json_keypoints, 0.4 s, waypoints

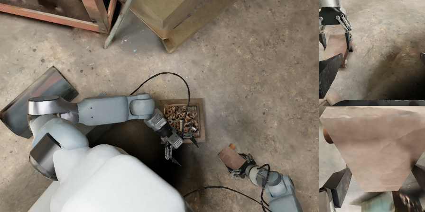R 336 -248 51, 3 48 -88, -99 12 4, 78. L 218 -77 188, -11 -91 -39, -99 12 -2, 101. Camera 130 13 1455, 14 11 -98, 63 -78 0
{"right": {"points": [333.2, -305.4, 156.0, 385.2, -254.1, 48.8, 287.8, -241.8, 52.5]}, "left": {"points": [230.4, 32.3, 235.1, 157.5, -69.9, 187.1, 277.8, -84.7, 189.1]}}

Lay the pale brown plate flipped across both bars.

{"right": {"points": [340.9, -300.7, 161.9, 374.0, -244.8, 57.0, 317.0, -238.0, 58.4]}, "left": {"points": [230.5, 32.0, 234.5, 157.2, -70.0, 186.4, 277.7, -85.2, 188.4]}}
